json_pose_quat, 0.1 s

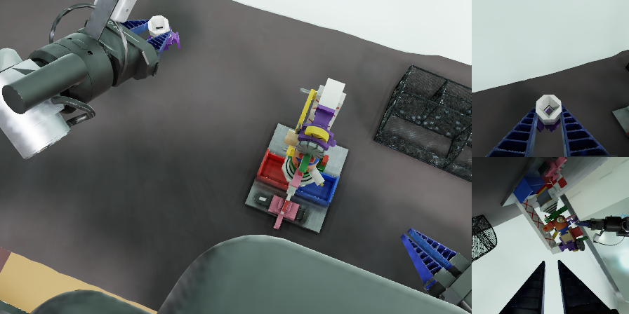R 320 -188 170, 50 85 -17, -70 51 49, 20. L 481 298 248, 86 -21 -46, -26 -96 -5, 32. Camera 114 21 892, 30 12 -95, 36 -93 0
{"right": {"position": [0.320, -0.188, 0.170], "rotation": [0.456, -0.196, 0.740, 0.454], "gripper": 0.020}, "left": {"position": [0.481, 0.298, 0.248], "rotation": [0.047, 0.846, -0.124, 0.516], "gripper": 0.032}}

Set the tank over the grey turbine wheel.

{"right": {"rotation": [0.457, -0.196, 0.739, 0.455], "gripper": 0.021}, "left": {"position": [0.483, 0.235, 0.278], "rotation": [0.047, 0.848, -0.170, 0.501], "gripper": 0.021}}
